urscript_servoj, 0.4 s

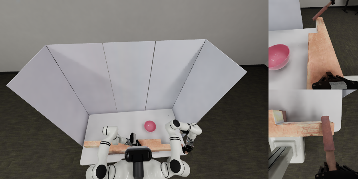R joints 84 80 66 -82 -114 72 -82, 146 -468 252, -33 1 -94, -2 -100 0, 24. L joints -93 -99 -140 79 87 -39 -183, 253 -53 157, -2 -71 -70, -100 2 0, 0. Camera -77 34 1421, 66 -4 -75, -5 -100 1
servoj([1.4579, 1.4026, 1.1447, -1.4305, -1.9939, 1.2497, -1.4346]) # right
rq_move(160) # right
servoj([-1.6277, -1.7312, -2.4383, 1.3811, 1.5235, -0.6815, -3.1994]) # left
rq_move(255) # left

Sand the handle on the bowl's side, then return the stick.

servoj([1.4292, 1.3843, 1.1428, -1.3972, -1.9969, 1.2566, -1.4328]) # right
rq_move(255) # right
servoj([-1.6300, -1.7312, -2.4341, 1.3821, 1.5241, -0.6759, -3.2024]) # left
